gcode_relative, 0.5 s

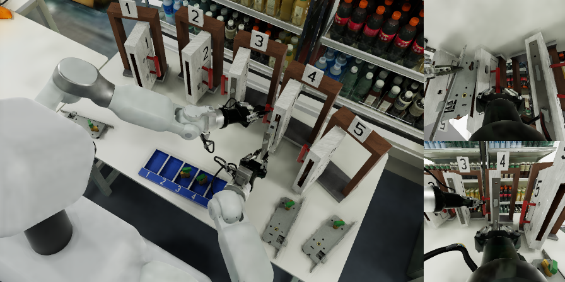R 581 -205 117, 94 0 -35, 0 -100 -1, 20. L 703 -149 166, 77 -57 -29, 59 80 0, 17. Camera -13 -343 1179, 44 25 -86, 50 -87 0

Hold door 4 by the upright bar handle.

T1 G91 G1 X12.9 Y-0.3 Z2.3 A-0.2 B2.4 C0.5 S0.0
T2 G91 G1 X0.0 Y0.0 Z0.0 A0.0 B0.0 C0.0 S10.7
